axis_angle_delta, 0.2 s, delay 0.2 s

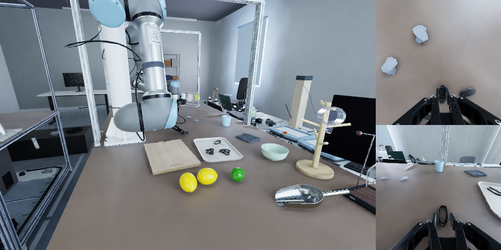R 385 -67 24, 80 13 -59, 16 -99 0, 42. L 423 278 34, -1 0 -100, -60 -80 1, 21. Camera 49 -1247 464, 29 91 -31, 95 -31 0

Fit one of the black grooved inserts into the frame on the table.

right position: -0.1 0.1 0.0; rotation: 0.20 -0.86 -0.47 1.0; gripper: 4.2
left position: 0.2 0.0 0.7; rotation: -0.22 -0.97 -0.05 0.2; gripper: 0.0
